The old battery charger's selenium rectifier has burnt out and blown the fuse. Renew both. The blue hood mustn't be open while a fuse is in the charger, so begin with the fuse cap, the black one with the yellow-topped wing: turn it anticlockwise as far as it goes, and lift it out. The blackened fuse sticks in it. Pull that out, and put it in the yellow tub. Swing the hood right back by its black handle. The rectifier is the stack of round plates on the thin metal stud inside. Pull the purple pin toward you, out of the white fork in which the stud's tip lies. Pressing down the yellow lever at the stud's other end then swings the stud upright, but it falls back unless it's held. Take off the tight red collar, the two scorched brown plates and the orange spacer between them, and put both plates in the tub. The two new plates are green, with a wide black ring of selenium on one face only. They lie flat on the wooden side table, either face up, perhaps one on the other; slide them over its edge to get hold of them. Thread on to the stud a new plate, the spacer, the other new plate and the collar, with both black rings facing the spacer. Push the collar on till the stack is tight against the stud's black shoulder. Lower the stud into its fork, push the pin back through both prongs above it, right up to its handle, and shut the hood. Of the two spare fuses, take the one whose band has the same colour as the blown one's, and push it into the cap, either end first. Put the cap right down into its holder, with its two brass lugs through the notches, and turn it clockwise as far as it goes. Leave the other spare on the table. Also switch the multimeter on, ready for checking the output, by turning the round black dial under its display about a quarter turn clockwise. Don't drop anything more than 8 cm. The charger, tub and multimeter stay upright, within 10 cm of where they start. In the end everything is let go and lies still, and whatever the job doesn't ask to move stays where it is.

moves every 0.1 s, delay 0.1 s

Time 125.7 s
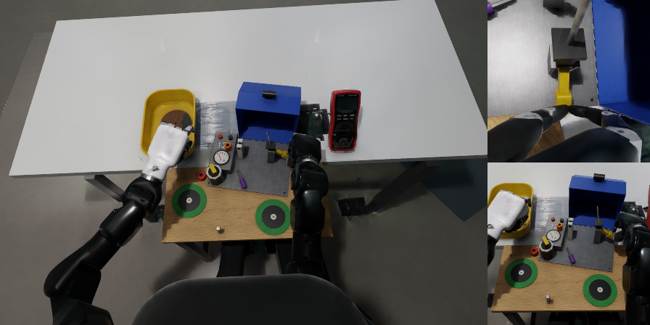C565 R527698352470592526524481595000e531687264 L459678355525570567531428563026e401674263

R499504499 L524501485497500500500e521522496
R499504499 L527502482495498499500
R499504499 L535501477494498499500
R499504499 L524500485496499500500e523517499
R499504499 L524499484497500500500e527520496
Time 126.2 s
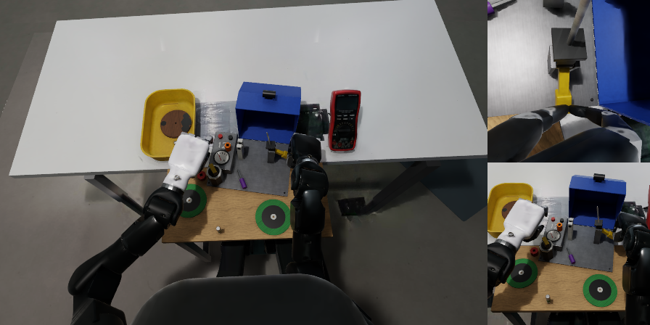C565 R527698352470592526524481595000e531687264 L472679347522575562531434569026e410681264

R499504499 L525501480495498499500
R499504499 L533503474493499499500
R499504499 L523501482496500500500e528516496
R499504499 L522501482498502500500e529519490
R499504499 L523505478496502499500
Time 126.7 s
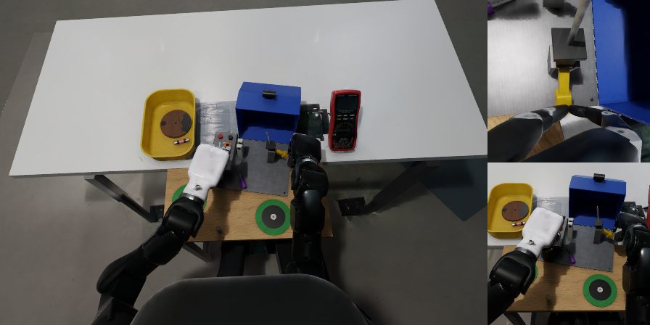C565 R527698352470592526524481595000e531687264 L483680339519580557531440573026e423688263

R499504499 L529510472495503499500
R499504499 L521505481497502500500e527516487
R499504499 L520508481497504500500e527517483
R499504499 L522511477496506499500
R500504499 L525514473496508499500
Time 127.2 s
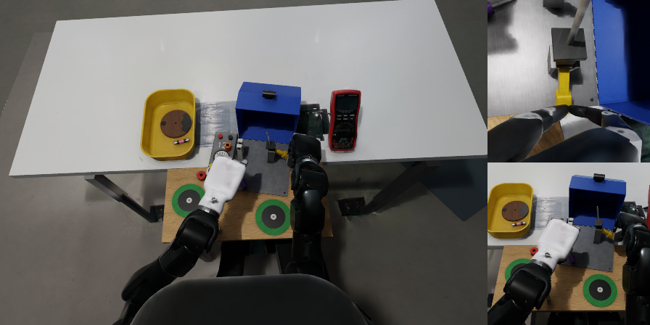C565 R527698352470592526524481595000e531687264 L493683329521583552536444575026e435695259

R499504499 L517509482497505500500e520512483
R499504499 L517513484496506501500e522512482
R499504499 L520518483495507500500
R499504499 L523523480494509501500
R499504499 L516517486496506501500
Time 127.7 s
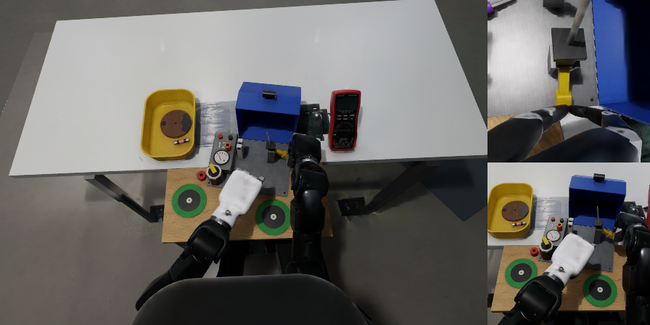C565 R527698352470592526524481595000e531687264 L503689320525586544546450573026e442699253

R499504499 L514516491496505502500
R499504499 L513517493495504503500
R499504499 L514518493494504503500e510501498
R499504499 L512514494495504502500
R499504499 L510512495496503501500
